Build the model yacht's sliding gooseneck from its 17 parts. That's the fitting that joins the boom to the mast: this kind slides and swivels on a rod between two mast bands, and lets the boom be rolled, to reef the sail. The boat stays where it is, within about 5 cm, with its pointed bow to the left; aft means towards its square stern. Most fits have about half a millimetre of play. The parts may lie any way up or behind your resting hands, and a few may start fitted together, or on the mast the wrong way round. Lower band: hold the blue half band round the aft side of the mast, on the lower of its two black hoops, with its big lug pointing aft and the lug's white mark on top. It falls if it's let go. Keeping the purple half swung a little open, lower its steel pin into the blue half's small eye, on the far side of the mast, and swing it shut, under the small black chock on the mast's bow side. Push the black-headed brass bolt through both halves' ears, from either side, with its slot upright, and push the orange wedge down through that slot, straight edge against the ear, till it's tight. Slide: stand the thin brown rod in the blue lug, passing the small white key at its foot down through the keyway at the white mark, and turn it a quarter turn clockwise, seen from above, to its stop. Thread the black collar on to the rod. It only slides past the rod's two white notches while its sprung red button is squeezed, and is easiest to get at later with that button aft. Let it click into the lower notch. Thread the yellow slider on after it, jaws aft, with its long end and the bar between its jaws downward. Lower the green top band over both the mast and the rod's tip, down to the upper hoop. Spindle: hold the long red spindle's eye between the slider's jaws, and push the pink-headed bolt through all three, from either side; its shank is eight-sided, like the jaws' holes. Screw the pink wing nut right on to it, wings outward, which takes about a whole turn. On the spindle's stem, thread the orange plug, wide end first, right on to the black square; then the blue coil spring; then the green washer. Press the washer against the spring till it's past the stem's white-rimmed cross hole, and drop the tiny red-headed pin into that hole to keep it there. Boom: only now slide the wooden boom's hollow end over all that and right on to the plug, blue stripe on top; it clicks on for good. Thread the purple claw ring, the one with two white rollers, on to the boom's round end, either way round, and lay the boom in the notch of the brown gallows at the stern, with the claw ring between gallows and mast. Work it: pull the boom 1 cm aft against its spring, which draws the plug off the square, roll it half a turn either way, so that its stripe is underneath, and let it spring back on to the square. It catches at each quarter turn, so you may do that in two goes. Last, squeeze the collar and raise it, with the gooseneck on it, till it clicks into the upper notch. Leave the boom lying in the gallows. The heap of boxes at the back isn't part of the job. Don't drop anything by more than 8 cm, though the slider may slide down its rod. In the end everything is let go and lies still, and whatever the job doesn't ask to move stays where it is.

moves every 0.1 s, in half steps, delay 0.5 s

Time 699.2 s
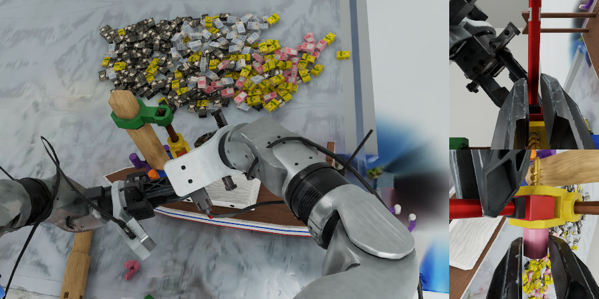C554 R461640348442566547472429565019e511598287 L462638334599500514500600501009e409599306

R493498495498494502490
R491498495
R491498495
R491498495
R491498493
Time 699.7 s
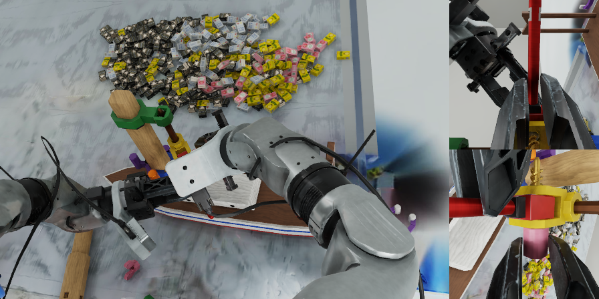C554 R461640348440565547472429564019e511598287 L462638333599500514500600500009e409599306

R491498495
R491498495
R491498493
R491498493
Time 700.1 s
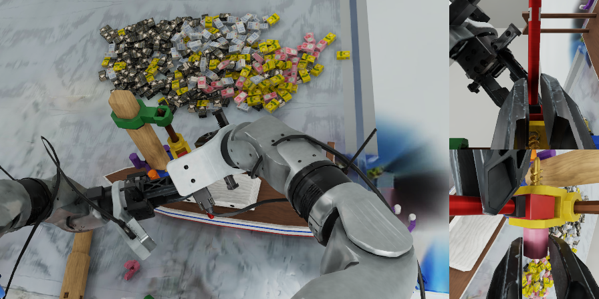C554 R461640348440565546472429564019e511598287 L462638333599500514500600500009e409599306

R489498493
R491498493
R491498495
R491498493
R491498493
R489498493
R491498493
R491498493
R491498493
R491498493
R491498495
R491498495
R491498495
R491498495
R493498495
R493498495
R491498495 L500500500500502500523
R491498495 L502500498500502500523
R491498495 L502500498500502500517
R494498497 L505502491
R494498497 L505502491
R494498497 L505502491
R494498497 L505502493
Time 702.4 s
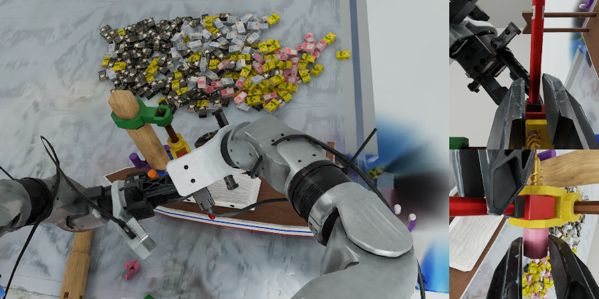C554 R461640348440565546471429564019e511598287 L462638334599500514499600501020e409599306

R494498497 L505502493
R494498497 L505502493
R494498497 L505502493
R494498497 L505502493
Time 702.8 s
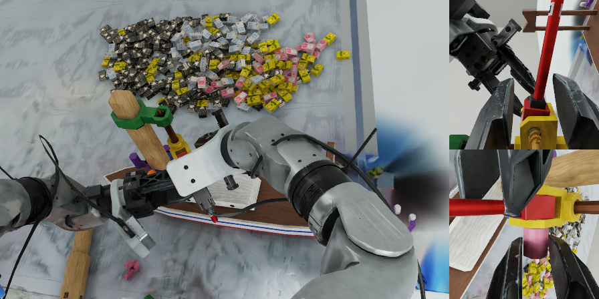C554 R461640347440565545471429564019e511598287 L462638334599500514500600501029e409599306

R494498497 L505502493
R496498498 L504502496
L502502496
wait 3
Le480516486
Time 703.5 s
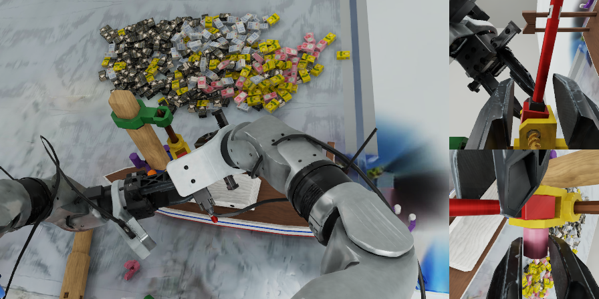C554 R461640347439565545471429564019e511598287 L462638334599500513499600501029e409600305

Le468534471
L502494504e471548459
L505484511e491550459
L500482518506498499500e503538471
L496484519506496499500
L495490513
L498494504
L504494500
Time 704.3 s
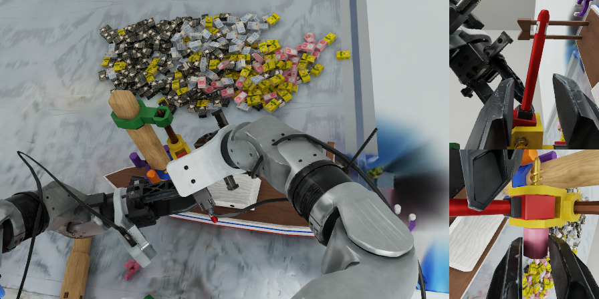C554 R461640347439565545471429564019e511598287 L463640331599501512499600498029e406605301

L506494497
L506494497
L504494498
L504494498
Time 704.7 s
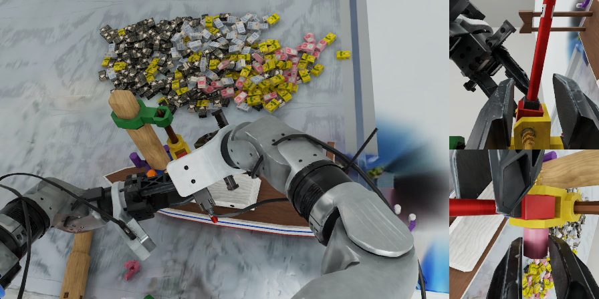C554 R461640347439565545471429564019e511598287 L462639334599502514498600501029e406609298

L504494498
L504494498
L504494498
L504494498
L506494497
L506494497
L504494498
L504494498
L504494498
L504494498
L504494498
L504494498
L504494498
L504496498
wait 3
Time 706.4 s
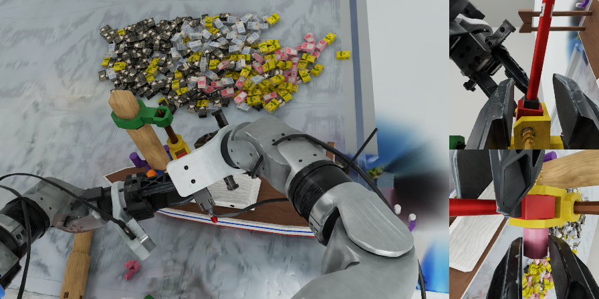C554 R461640347439565545471429564019e511598287 L462639334599502514498600501029e406609298

L479498496500502500512
L455500493502504502512
L440506487494500501508
L441516481486494500500
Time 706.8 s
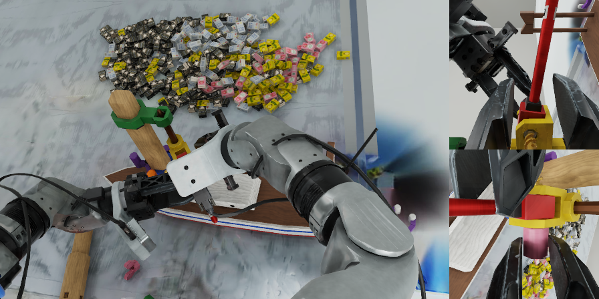C554 R461640347439565545471429564019e511598287 L462638334599501514499600501029e406609297

L447522480475486495500
L454518483470478487500
L458518487466474486500
L456518487464472488500
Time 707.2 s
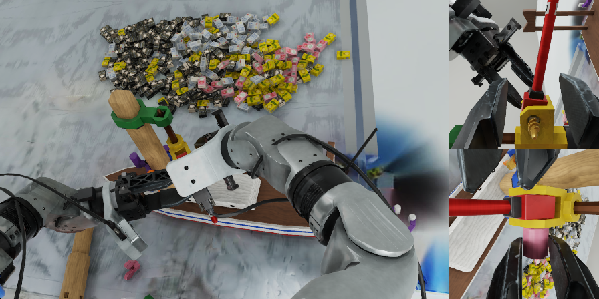C554 R461640347439565545471429564019e511598287 L457638333599500514499600501040e403609297

L460516489464474488500
L460516487464474488500
L464518486464474488500
L462520486464472488500
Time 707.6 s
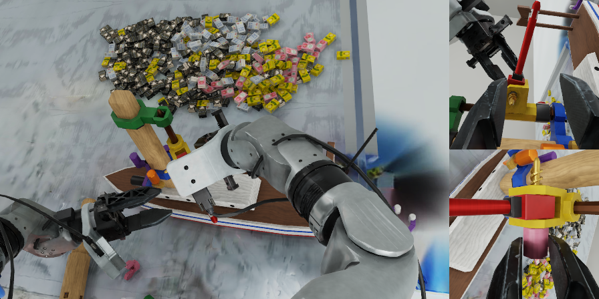C554 R461640347439565545471429564019e511598287 L448642329598500522503599486041e398610292

L466518488464472488500
L466518488464472488500
L470518487464472486500
L470518487466472486500
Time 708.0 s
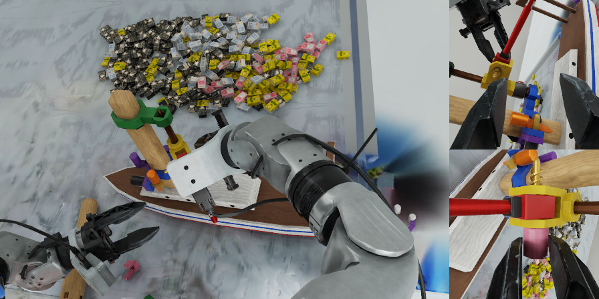C554 R461640347439565545471429564019e511598287 L442647326593501537513593466041e394613285

L472520485464472486500
L472520485464474488500
L475522489464472488500
L475524489464472488500
